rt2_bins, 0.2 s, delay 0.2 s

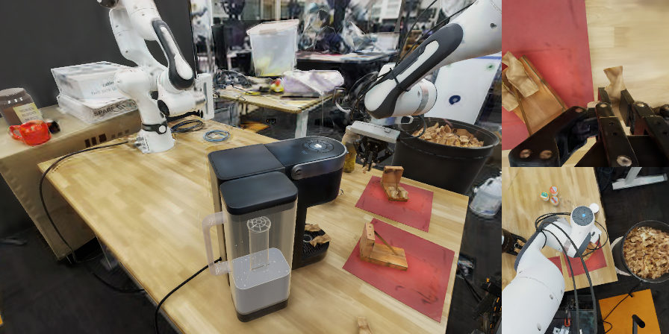R 624 -199 90, 3 2 -100, 98 18 4, 16. Camera 264 598 542, 69 -52 -50, -61 -79 -2

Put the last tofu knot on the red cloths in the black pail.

0 125 88 150 126 118 135 255
